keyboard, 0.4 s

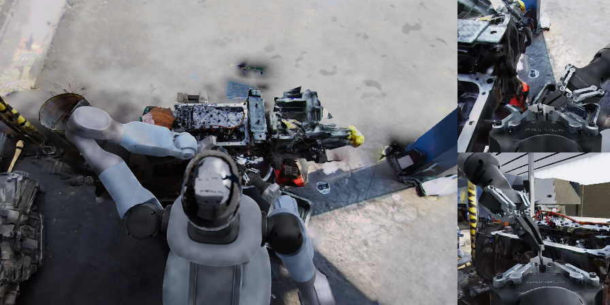R 55 1175 545, -70 7 71, 71 0 70, 5. L 50 1150 545, 70 71 11, 16 -1 -99, 11. Camera 1813, 1 89 46, 100 -1 0

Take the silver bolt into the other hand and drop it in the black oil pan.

R> x5 L> z13
